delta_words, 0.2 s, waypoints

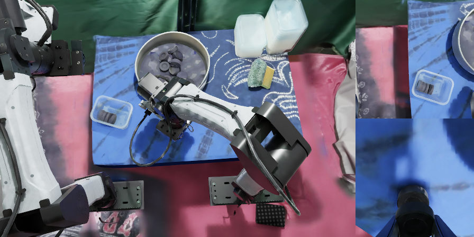R -10 820 227, 2 100 -2, 58 0 82, 30. L -266 563 311, -1 89 46, 100 -1 3, 98. Camera 869, -1 95 30, 100 1 0

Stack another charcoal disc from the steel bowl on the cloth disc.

R left 1 up 2 tipaway 0 close 5 L right 0
